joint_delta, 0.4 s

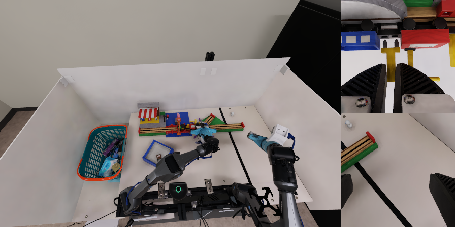R joints -16 45 -55 -19 63 28, 197 -413 254, 54 -45 -71, -64 -77 0, 89. L joints -66 142 -121 63 63 91, 418 -152 103, 87 3 -50, -1 100 5, 8. Camera -68 77 866, 62 -3 -79, -7 -100 -1

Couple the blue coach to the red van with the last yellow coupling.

R500500500500500500501 L500492522506487479492
